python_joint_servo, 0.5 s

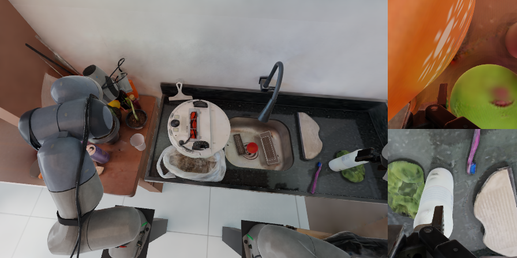R joints -13 -31 -31 -144 -15 126 -15, 312 -614 287, 16 -6 -99, 33 94 0, 75. L joints 15 42 3 -99 -23 145 -87, 664 500 6, 17 -15 -97, -83 -55 -6, 82. Camera 66 18 949, 44 5 -90, 10 -99 0
right.servo_j([-0.226, -0.544, -0.546, -2.521, -0.259, 2.206, -0.254])
right.gripper.move(0.075)
left.servo_j([0.270, 0.732, 0.059, -1.730, -0.397, 2.538, -1.518])
left.gripper.move(0.082)

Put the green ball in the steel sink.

left.servo_j([0.177, 0.720, 0.146, -1.771, -0.349, 2.606, -1.580])
